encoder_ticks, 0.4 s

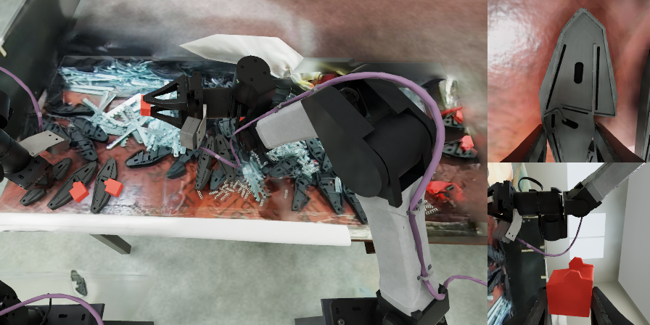R joints 34 131 74 70 -63 -78, 349 107 209, -13 99 10, 3 -10 99, 30. L joints 16 108 59 -41 0 47, 295 397 17, 0 0 -100, -51 -86 0, 32. Camera 2 -38 607, 50 -4 -87, -2 -100 3
2434,3542,2887,2848,1331,1162,30,2234,3276,2720,1579,2050,2582,32

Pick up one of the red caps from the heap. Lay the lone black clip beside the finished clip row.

2434,3542,2886,2848,1331,1165,0,2234,3276,2720,1579,2050,2582,51
